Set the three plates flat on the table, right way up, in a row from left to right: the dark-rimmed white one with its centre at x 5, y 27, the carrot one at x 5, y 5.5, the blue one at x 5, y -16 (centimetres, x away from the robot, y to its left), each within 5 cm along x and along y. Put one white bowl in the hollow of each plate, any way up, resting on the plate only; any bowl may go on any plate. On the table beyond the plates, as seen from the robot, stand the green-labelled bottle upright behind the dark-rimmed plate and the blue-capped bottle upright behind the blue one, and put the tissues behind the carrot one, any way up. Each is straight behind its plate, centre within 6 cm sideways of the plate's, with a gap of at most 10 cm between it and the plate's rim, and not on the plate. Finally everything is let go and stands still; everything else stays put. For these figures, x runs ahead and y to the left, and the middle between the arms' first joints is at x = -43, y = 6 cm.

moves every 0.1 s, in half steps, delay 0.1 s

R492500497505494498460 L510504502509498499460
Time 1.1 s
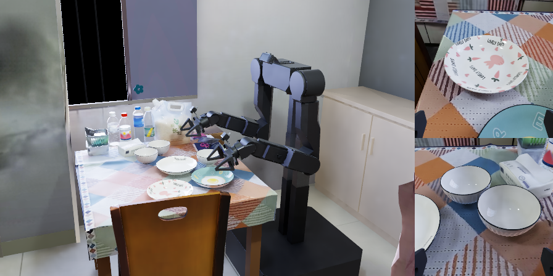C520 R466671730413537469466500594099e571682781 L503670625412536470467496594099e616682653

R484502496509490493460 L517508506518498498460
R466498494517480489460 L533510508529494496460
R457500491524472486469 L548516513540490495465
R443500494531468484485 L559518519549488494481
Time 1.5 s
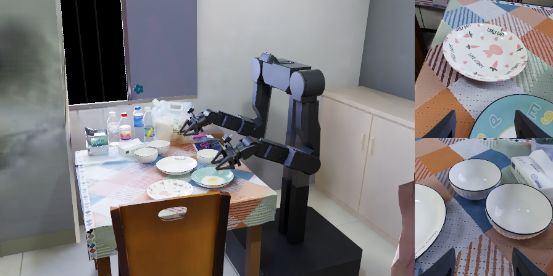C520 R463671727419546463456495590043e562680783 L507672625414544474464483592042e618682655

R439504486534462478500 L564520517556488493494
R438508490533466480500 L565514515557486495500
R442510496530470483500 L566516511558486493500e532496529
R456526497523478485500 L567518516558486493500e536494519
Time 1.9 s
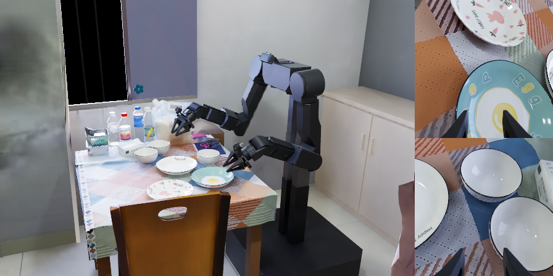C520 R453671722438564455432485572033e540672790 L519677629419557489455450574029e622682664

R461534503519486488500 L568518512553488489500
R475542504510494489500 L562518510548488492500
R480542508504500495500 L550516508544488495500
R490528509 L531524514536492496500e535492487
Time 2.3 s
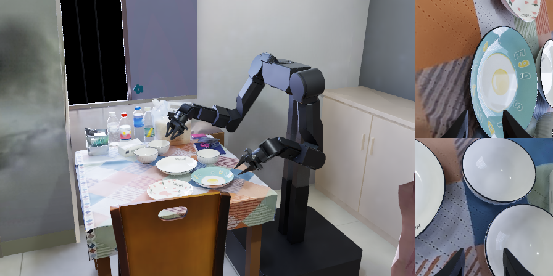C520 R447676720446572456425483564033e530667790 L531681632423563507446430546029e628682667

R496516511 L514524509523492496500e534492470
R497506509 L501530509507502492500
R498506510 L480526508
R498506510 L482520508
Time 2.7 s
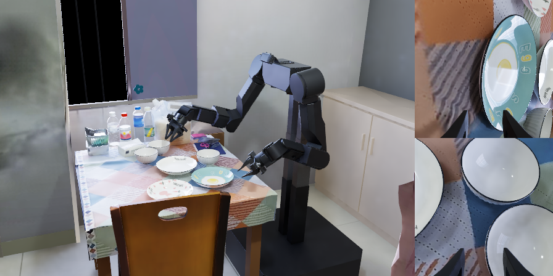C520 R447678720447572456425483563033e529667790 L533686633424564512443425534029e631681665

R498504510 L489510507e500500487
R497504509 L492500504e503498486
R497502508 L497500503
R498502506
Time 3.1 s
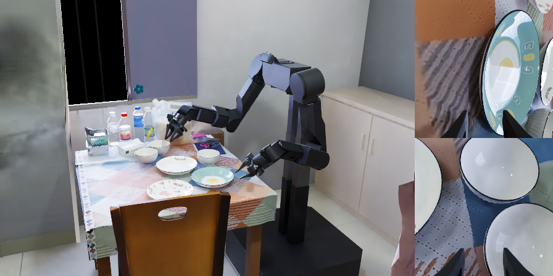C520 R447678721447572456425483564033e529666790 L532687634424563514443424533029e631681665

hold
hold
hold
hold
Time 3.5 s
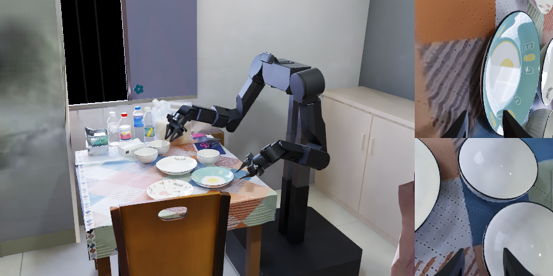C520 R447678721447573456425483564033e529666791 L532687634424563514443425533029e631681664

hold
L490510503
L483518505
L473530509
L464534512
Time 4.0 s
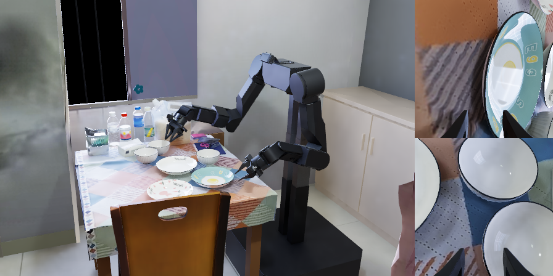C520 R447678721447573456425483564033e529666791 L530689634424564513443425534029e630681663

L463534514e481504495
L466528517e482504496
L478520513
L485514505
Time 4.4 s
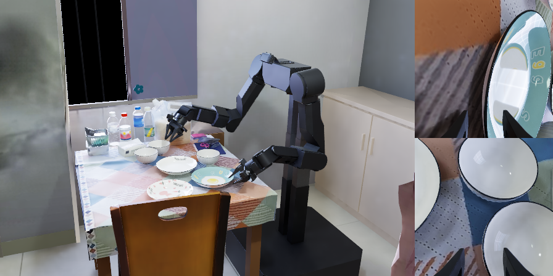C520 R447678721447573456425483564033e529666791 L524695635424564513443425533029e627682662

L490506505500500500471
L493502506502500501471
L496498505501500503485
hold
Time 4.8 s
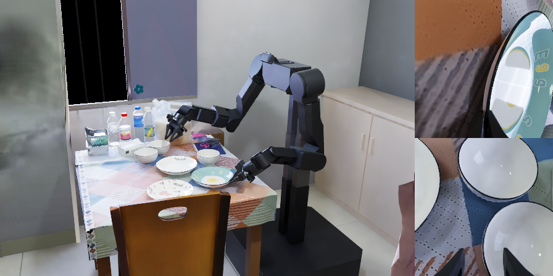C520 R447678721447573456425483564033e529666791 L523696635424564514443425534003e626682662

hold
hold
L509490505
L517478511
L538462518
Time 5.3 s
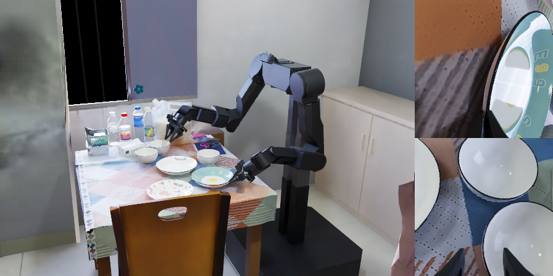C520 R447678721447573456425483564033e529666791 L523695636424564514443425533003e627682662

L555446524e551488506
L549442522e550488503
L536442517495502507497
L516456508495502507497
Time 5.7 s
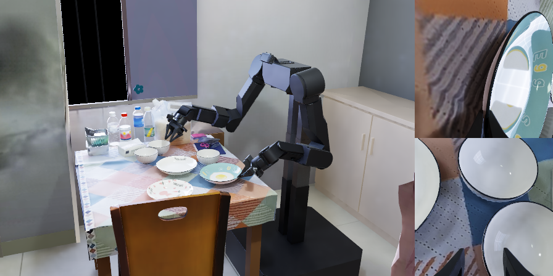C520 R447678721447573456425483564033e529666791 L534690640426565514440426530003e634680665

L503470503495502507497
L500482500
L500484500
L500484500
L500484500
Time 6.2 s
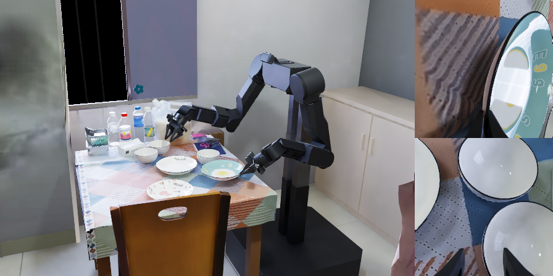C520 R447678721447573456425483564033e529666791 L534688640425564514441425531003e636680665

L500486500
L500492500
hold
hold
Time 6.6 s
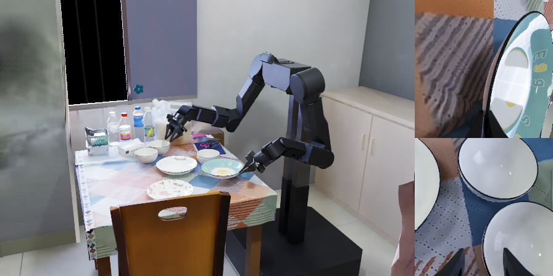C520 R447678721447573456425483564033e529666791 L534687640424563513443424532003e636679665

hold
L516500508498506499497
L531500515498512499497
L555506529501518498497
L569508534501522498497
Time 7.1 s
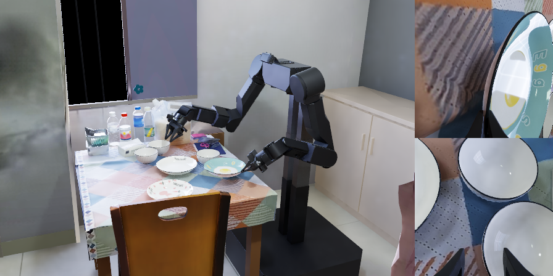C520 R447678721447573456425483564033e529666791 L538686643424563518446425537003e641678664

L561516525501516498497
L545524510501508498497
L519532501
L508542496
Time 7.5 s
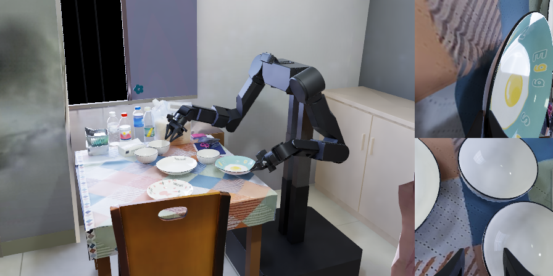C520 R447678721447573456425483564033e529666791 L547688649427563527451424543003e652672665

L507546494
L505542498
L505530498504498495531
L505518498503498497531
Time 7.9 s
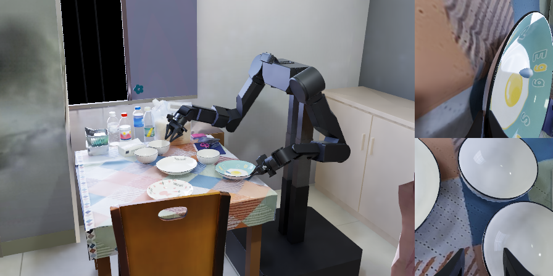C520 R447678721447573456425483564033e529666791 L548694649427563527451425544007e654672666

L503512499501498498523
L505514498501498496505
L505514498
L505514498
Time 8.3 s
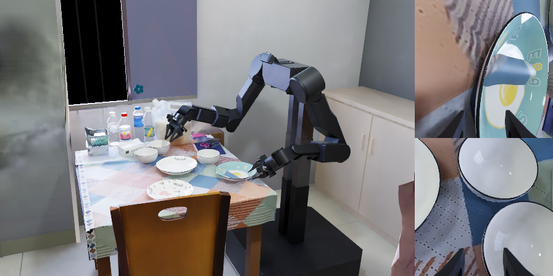C520 R447678721447573456425483564033e529666791 L548694649427563527451424544033e654672666

L503512499
L503508499
L503508499
L503506499
L503504499
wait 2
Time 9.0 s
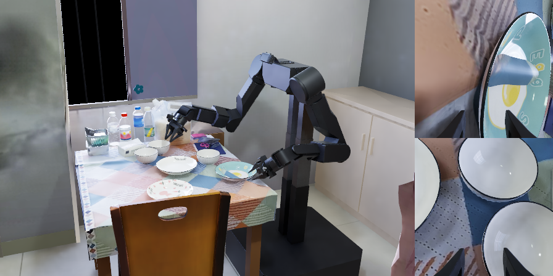C520 R447678721447573456425483564033e529666791 L548695648427563527451425543033e654671666

L514492497
L527482491
L532468482500498500500
L527452472497496501500
L503442456494492504500
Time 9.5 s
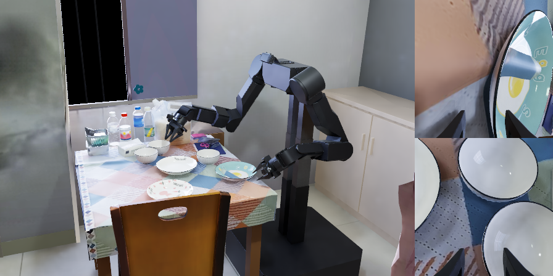C520 R447678721447573456425483564033e529666791 L553693646428564527448425540033e657670666

L482440449494490504500
L447442442495486507500
L418440434493482508500
L395456438495480509500
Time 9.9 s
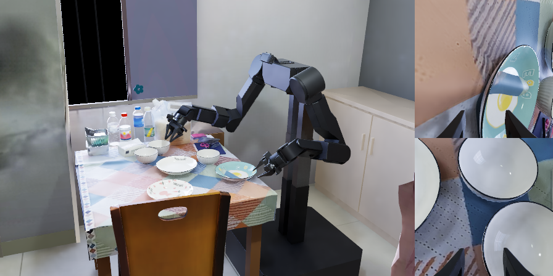C520 R447678721447573456425483564033e529666791 L550686636427565518442426533033e650673661

L379472445495482507500
L372492453499480504500e364532452
L368500458501480504500
L374504460502480501500
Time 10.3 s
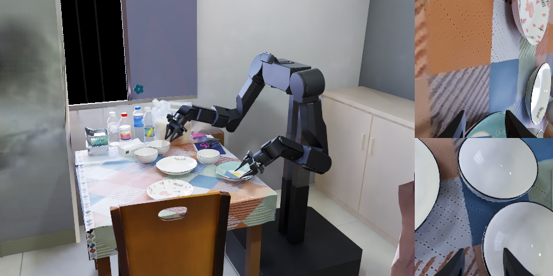C520 R447678721447573456425483564033e529666791 L528681623423563503439425526033e626680652

L371506463504480501500
L373504469503482503500
L383506470502482501500
L405514480503488499500
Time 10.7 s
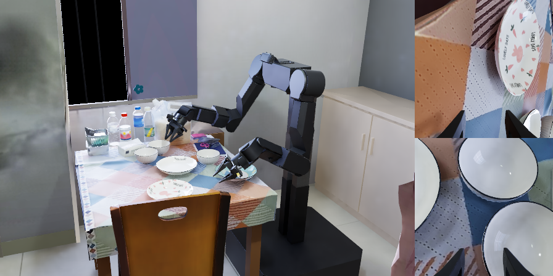C520 R447678721447573456425483564033e529666791 L503682611423563488436424515033e601681648

L421516490504494499500
L443524498
L452524502
L470514506
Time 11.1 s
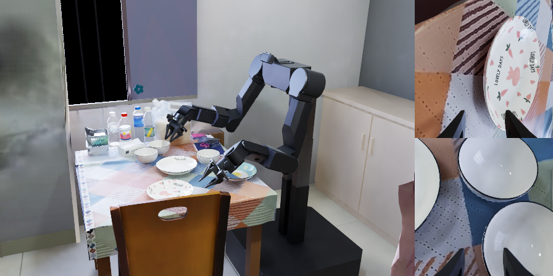C520 R447678721447573456425483564033e529666791 L492686609424564486435425512033e590679648

L485502505
L490490505
L489488507
L490488505
L490488505
L490488503
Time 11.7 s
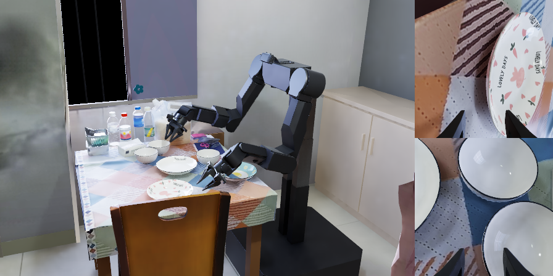C520 R447678721447573456425483564033e529666791 L491688609425564487434426512033e589679649

L493492502
L497496503
hold
hold
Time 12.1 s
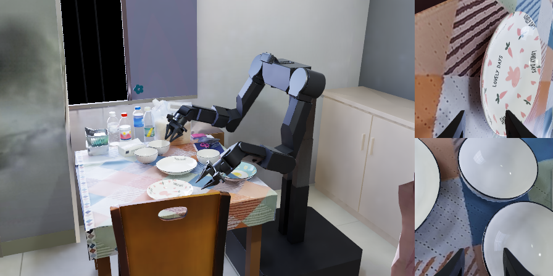C520 R447678721447573456425483564033e529666791 L489687610424564487435425512033e588679649

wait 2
L492510499
L484518498
L473532499
L465540496
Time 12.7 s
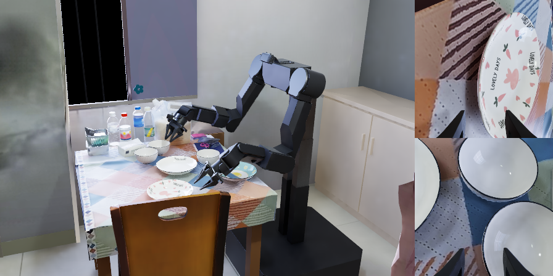C520 R447678721447573456425483564033e529666791 L487688609423562486436424513033e587679649

L467540497
L474536497
L482528498
L487522500e497496484
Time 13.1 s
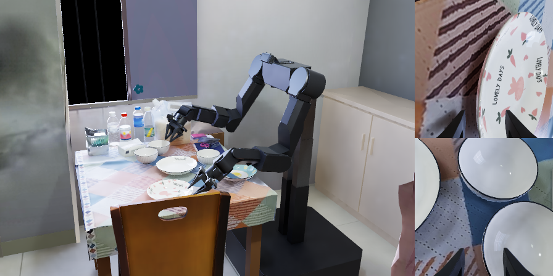C520 R447678721447573456425483564033e529666791 L481694608423563487436424512033e583678649

L494512500501500498467e501498485
L502508494497502497467
L504502489496500499481
L505498487
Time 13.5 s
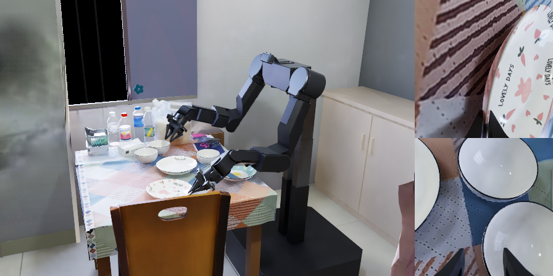C520 R447678721447573456425483564033e529666791 L479696610423563488436424510003e582677649

L505500487
L505500487
L496488492
L487474500
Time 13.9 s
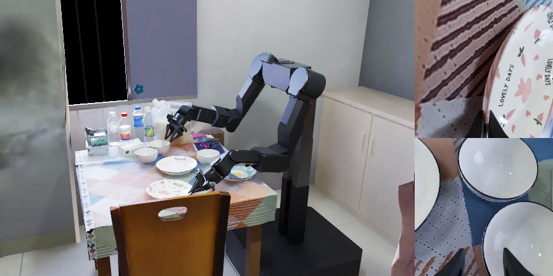C520 R447678721447573456425483564033e529666791 L479696610423563488436424510003e582677648

L464458512
L440442523
L433438527500502506497
L436444534502504507497
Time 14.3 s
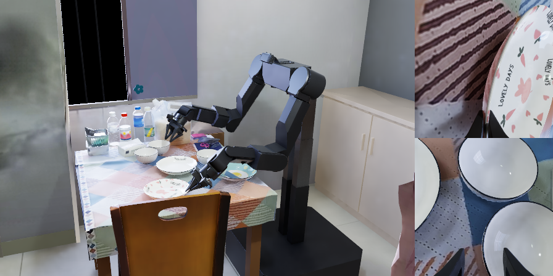C520 R447678721447573456425483564033e529666791 L473690610425565486434426510003e576675647

L464468527e475488497
L483486517e493496495
L490488509
L494488500
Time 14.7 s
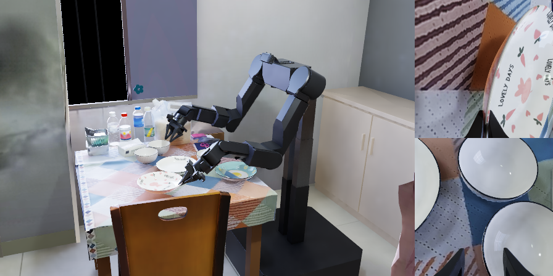C520 R447678721447573456425483564033e529666791 L469688614425565488434426510003e572673647

L494488500
L494488498
L494488498
L496488499
L496488499
L496488499
L496490499
L498494499
hold
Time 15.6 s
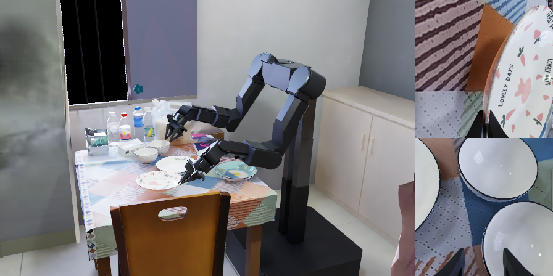C520 R447678721447573456425483564033e529666791 L469687614424564488435425511003e571673646

hold
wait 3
L486502503498506499497
L471502504498512499497
L453510506501520498497
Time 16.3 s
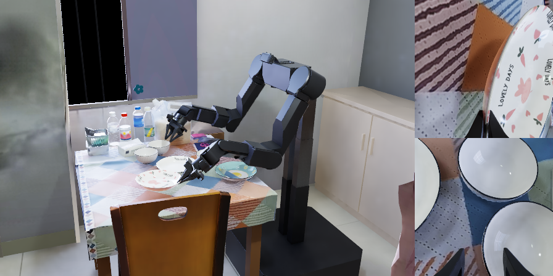C520 R447678721447573456425483564033e529666791 L467686614423563489436424513003e570672645

L444516507501524496497
L461536503502516494497
L480548501502508494497
L499558502503502492497
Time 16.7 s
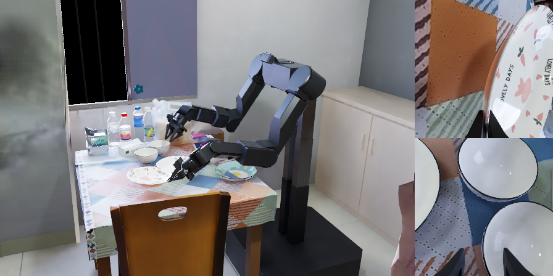C520 R447678721447573456425483564033e529666791 L457686616421561499440423523003e565667640

L506554500503500492497
L507544498
L507544498
L509536499502498494531
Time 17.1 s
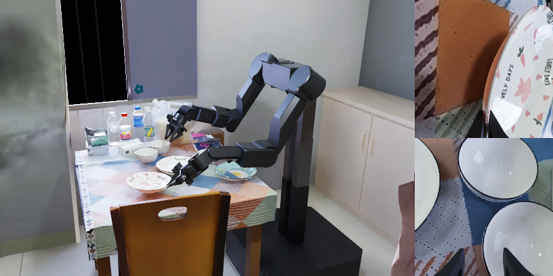C520 R447678721447573456425483564033e529666791 L456692616421562500440424524003e565667640

L510528502504498495531
L510524502504500495523e507502492
L511524500502498494505e507502492
L514526492498498493500
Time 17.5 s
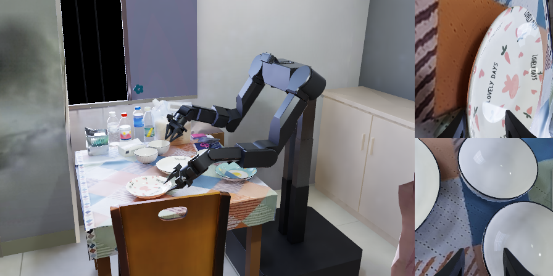C520 R447678721447573456425483564033e529666791 L455693616421561501441423523033e565667640

L511524500502500494500
L509524503504500495500
L508520503
L506516502
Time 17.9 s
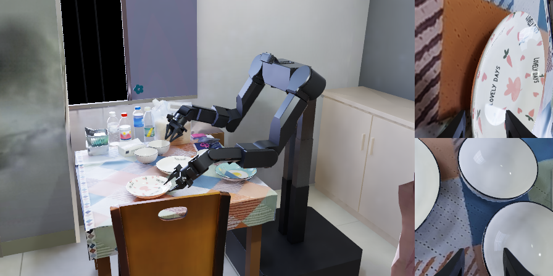C520 R447678721447573456425483564033e529666791 L456693615421562500440423523033e565667639

L506512500
L504508499
L504508499
L504506499
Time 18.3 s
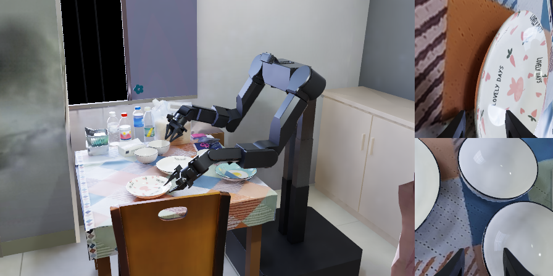C520 R447678721447573456425483564033e529666791 L456694615422562500439424523033e565667639

L504506501
hold
hold
hold
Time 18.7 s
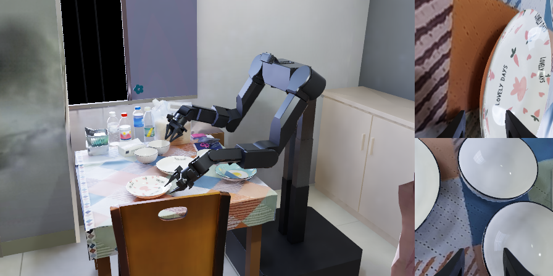C520 R447678721447573456425483564033e529666791 L456695615422563500439424522033e566667639

L513490500
L526480499
L539466504497504503500
L541454511496508505500
L538454535494520504500
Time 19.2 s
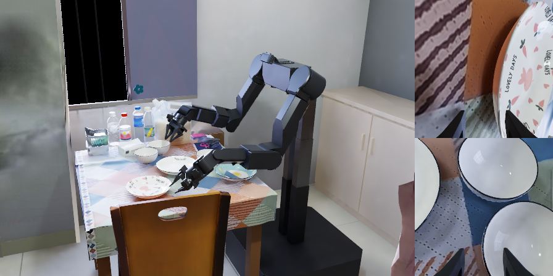C520 R447678721447573456425483564033e529666791 L463694617424565503437425521033e571670639

L536462558496530505500
L544466582496538505500
L555468595496544505500
L558466602495542507500
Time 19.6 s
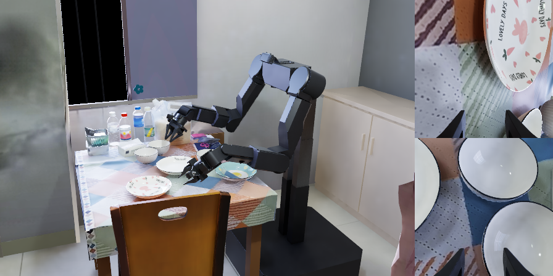C520 R447678721447573456425483564033e529666791 L474689632427565523445425538033e580673637

L557464602495534507500
L548464596498526506500
L540468589498520506500
L519480564498514506500
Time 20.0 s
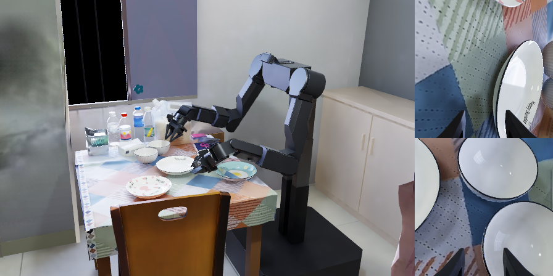C520 R447678721447573456425483564033e529666791 L484686648432564535453425547033e588676638

L502492558501510504500
L486504539
L476512538
L481510527
